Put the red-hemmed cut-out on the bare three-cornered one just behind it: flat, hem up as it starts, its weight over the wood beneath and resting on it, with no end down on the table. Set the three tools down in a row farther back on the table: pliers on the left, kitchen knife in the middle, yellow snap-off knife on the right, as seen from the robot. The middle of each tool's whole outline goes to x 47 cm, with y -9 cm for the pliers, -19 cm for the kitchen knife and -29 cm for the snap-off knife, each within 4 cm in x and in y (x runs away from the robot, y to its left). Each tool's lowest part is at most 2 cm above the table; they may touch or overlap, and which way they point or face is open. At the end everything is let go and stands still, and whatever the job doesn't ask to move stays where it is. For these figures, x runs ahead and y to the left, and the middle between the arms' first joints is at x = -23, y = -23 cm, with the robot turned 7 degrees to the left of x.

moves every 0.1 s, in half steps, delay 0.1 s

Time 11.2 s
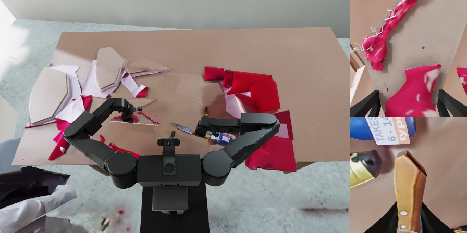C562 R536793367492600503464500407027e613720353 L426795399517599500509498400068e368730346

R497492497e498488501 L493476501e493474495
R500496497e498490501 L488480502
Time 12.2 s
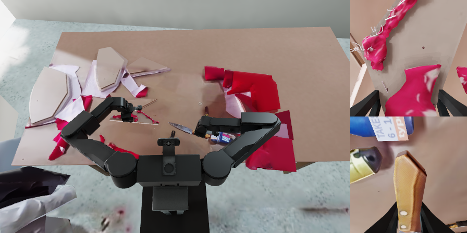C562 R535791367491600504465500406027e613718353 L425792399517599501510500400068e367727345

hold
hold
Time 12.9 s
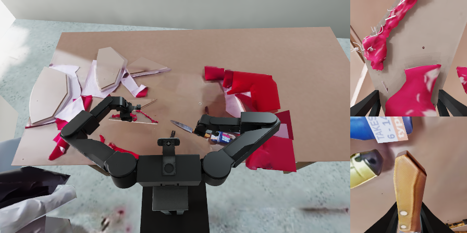C562 R534791371492600502453498412027e610718356 L422791402516599501509500400068e368726347

R444486635506544501490 L506498575500502500490
R446486641504546499490e420488570 L502500576
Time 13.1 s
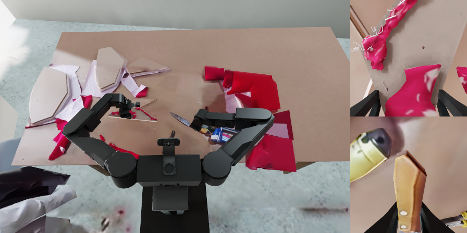C562 R529791383493600504440499420027e604719362 L423791408517599501507499400068e371726351

R446488644503548500490e413486567 L496502581501502502490
R446486649507548499490 L496504581
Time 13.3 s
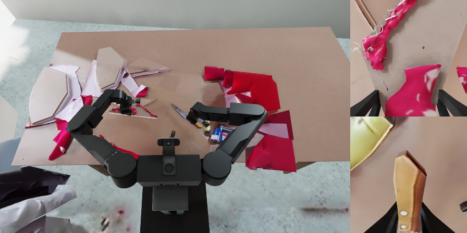C562 R524790395494600504427498431027e596718369 L422790414517599500504500400068e374726355

R447492645504552499490 L497506577500500500490
R445494642506552501490 L499502572
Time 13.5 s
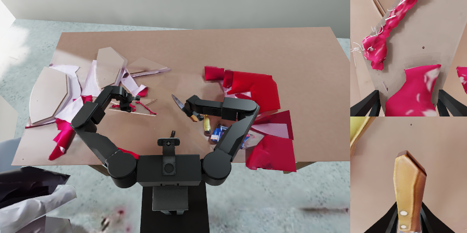C562 R519790408495600506416500445027e587718374 L421791420516599500503499400068e379726360

R444500640503550500490 L501510558
R445506636501552502490e380502548 L502520544
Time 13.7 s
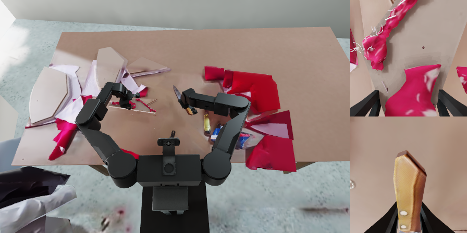C562 R514789422497600509408500460027e577718379 L420792426516599500504500400068e382727363

R450514630501552502490e372504542 L508528522
R456510628503548497490 L512536508e521512516
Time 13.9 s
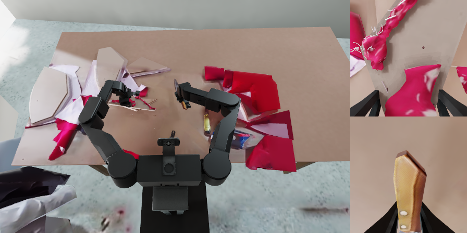C562 R508790433497600508403499476027e566719383 L419792429516599502505502400068e384727365

R465518610502544499490 L514538499e517510512
R473528594500540500490 L510534497495504504490
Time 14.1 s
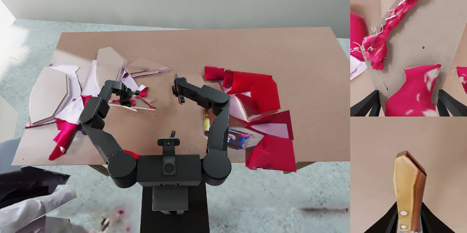C562 R504790445499599511401501490027e553720386 L419795429517599502505501400068e385728365

R486550553496526501490 L513522500
R496560524496516501490 L516516500
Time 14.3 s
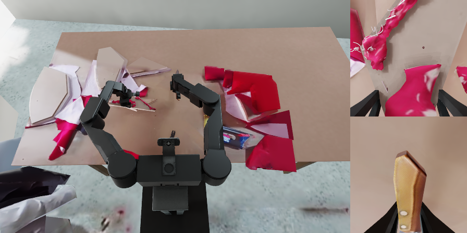C562 R502794451500599510400501499027e544723387 L419796429516599502504501400068e385728365

R499550506498506501490 L514514499
R503538503 L514514499
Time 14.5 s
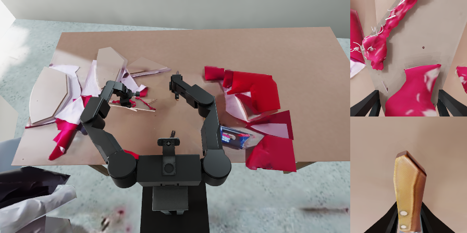C562 R503800452501600510400501501027e541726387 L419796429516599502504501400068e386728366

R497518500 L514514499
R493508498 L512512498e509496508
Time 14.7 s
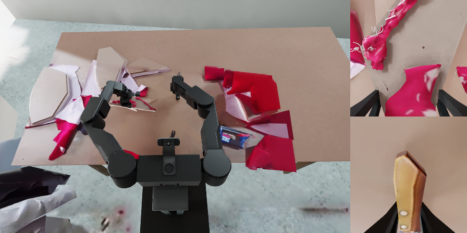C562 R504801452501600510400501501027e541727386 L420797429516599501504500400068e386728366

R489504496 L506506501e507494505
R487504497 L494502499
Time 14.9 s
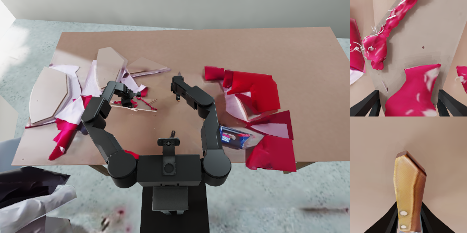C562 R504801453501600510400501501027e541727386 L421797429518598501504500400068e387728366

R487504497498500501529 L497500500498500501532
R489504496498500501529 L497502500500500500532
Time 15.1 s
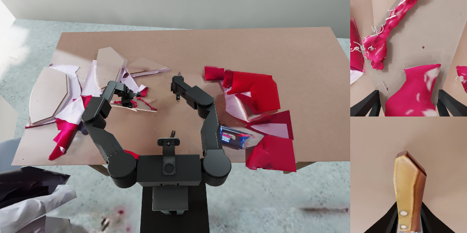C562 R503801453501600510400500502029e540727386 L421797429517599500503500400071e387728367

R490504498498500501526 L498502501500500500528
R495506497498500501507 L500500500500500500508
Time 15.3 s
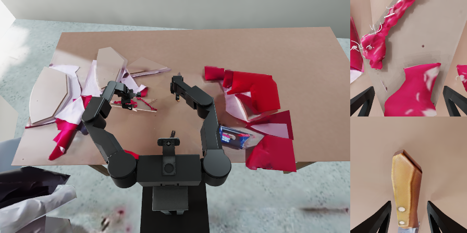C562 R502801452500600510400500501054e540727386 L421798429517599500503500400098e387728367

R499504498
hold
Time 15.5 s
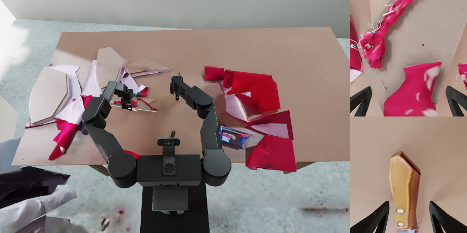C562 R502802452500600509400500501055e540727386 L420798429516599500503499400099e387728367

L501496502
hold
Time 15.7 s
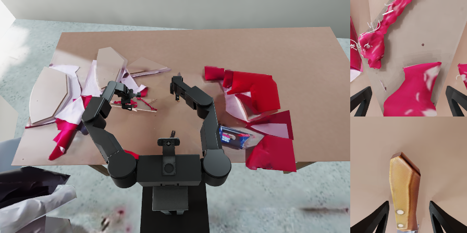C562 R502802452500600509400500502055e540727386 L421798429516599500503500400099e387728367

hold
hold
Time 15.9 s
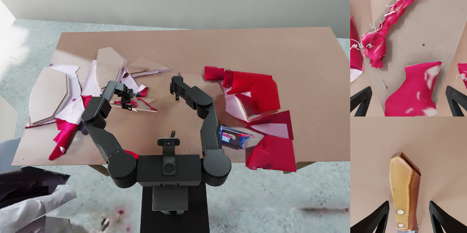C562 R502802452500600509400500502055e540727386 L421797429516599500503500400099e387728367

hold
R500482500 L500478500
R500466500 L500454500
R509434495 L499414498503504503500
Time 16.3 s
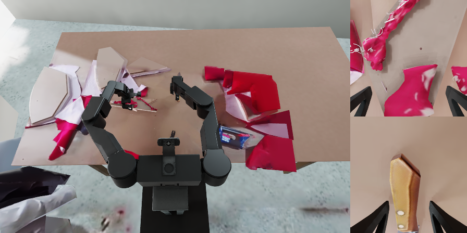C562 R502802451500600507400500502055e540727386 L422794429518598499504498400099e387725367

R515404490 L504390492504508502500
R545412466508498501500 L531426462510534497494
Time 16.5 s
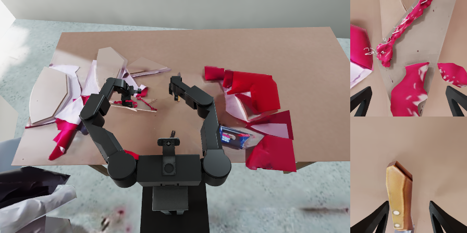C562 R501795448500600507400500501055e544723387 L424783429518598499501499400099e386719367

R568442438508498501500 L566474429512556490494
R570474408504492502500 L600512401504570486490
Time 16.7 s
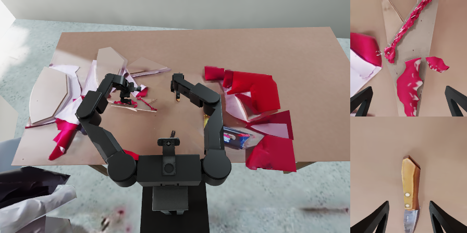C562 R509789444501599511400501505055e555720385 L429778424521598501484505401093e385718365

R560480403504490502500 L607516401506574488494
R553480401503490503506e606478466 L608510411504572489491
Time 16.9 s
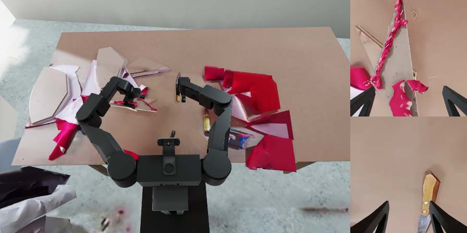C562 R516788436501599512400501503055e567719383 L438779415523597497460506409087e384722365

R557482402503494503506e601478460 L621508411501574489494
R569476411506494498506 L621506411499576493490
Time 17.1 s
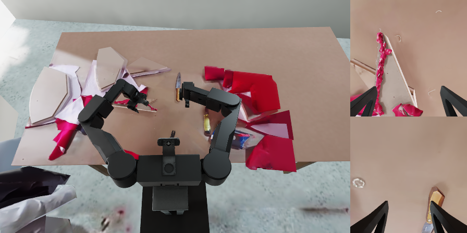C562 R521788426499599512400499503060e577718379 L449782407526596490440508421081e387723367

R570480408504494499500 L612496407499578496494
R568484406504494499500 L608500408500578500491
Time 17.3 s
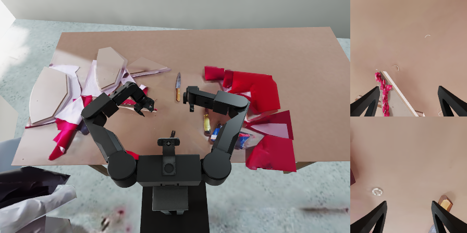C562 R528787418500599514400500502062e586717375 L459781400525595483422509438074e392720371

R569486404504496502500 L607508401496578501494
R567492402 L603512402494578505491
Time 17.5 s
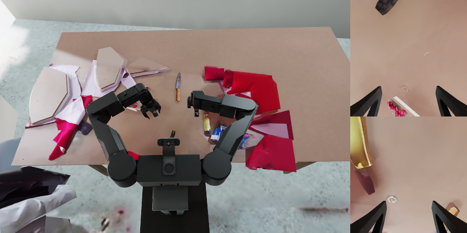C562 R535785410501599516400500501062e595717370 L470782392520595475409509459068e401717376

R569496401503496500500 L594510409495578509495e633408544
R560510405502496499505 L584514419494574512492e651408535
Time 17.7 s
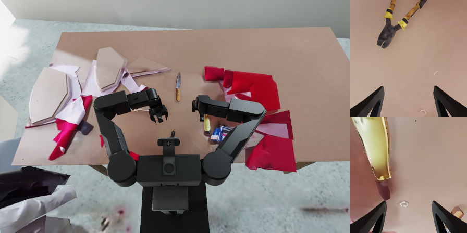C562 R542784402500598518400500501062e602717364 L481783383513594468402508484063e413710380

R555518412500496500505 L573516428495570517495
R536534440 L554538443494550512495
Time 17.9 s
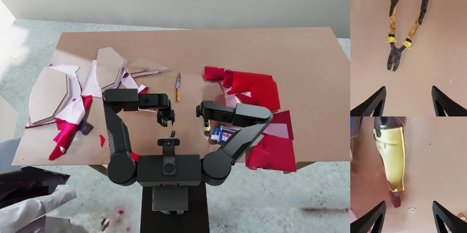C562 R547786394500598518400500500066e608718358 L489784376500594465400503509058e428703383

R527546463 L537554457498536510500
R512542480 L512550480498516504500
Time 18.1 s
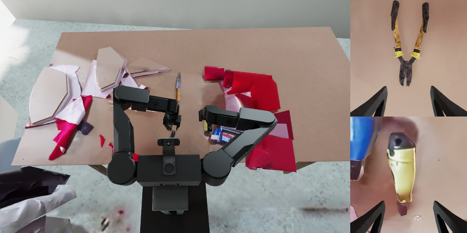C562 R550790391500598518400499500066e611720355 L494788373493594466403501522056e437702384

R510530490 L502546483495506504500
R506514498 L501530494
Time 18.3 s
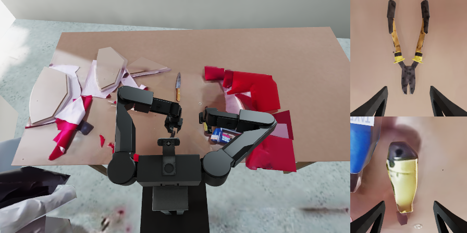C562 R549793389499598518400499499066e611722355 L494792371490593464403499525056e440703384

R506506498 L502514499
R506502498 L503508497
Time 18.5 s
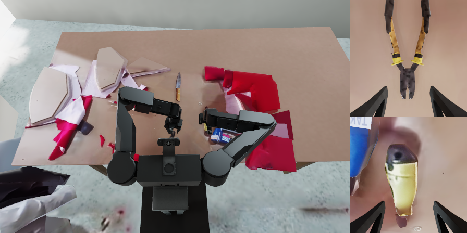C562 R549794389499599517400499499066e611723355 L494793371490593464403499524056e440704385

R507502499 L503508497
R506502498 L502508496
R507502499 L503508497
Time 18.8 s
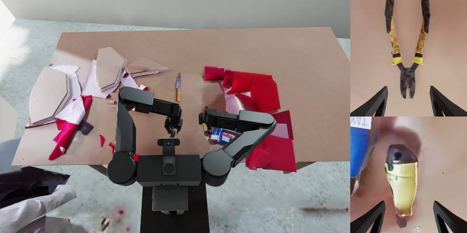C562 R549794389499598517400499499066e611723355 L494793371490593464403499524056e440705385

R504500499e502490499 L502506496
R506500498 L502504499
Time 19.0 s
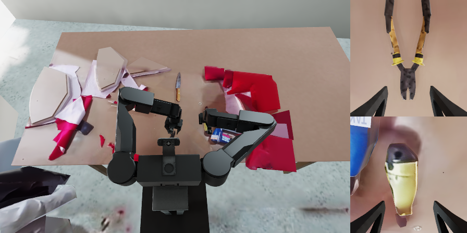C562 R549794390499598519400499499066e611723355 L494794371490593464403499525056e440705385

R505500493
R504492505
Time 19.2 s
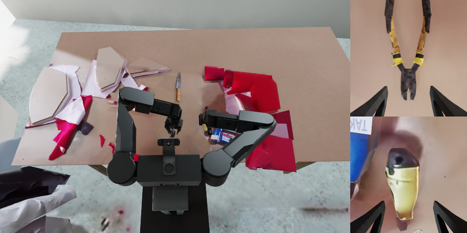C562 R550795388500599517400500499066e611723355 L494794371490593464403499525056e440705385

R502492506
R501492504
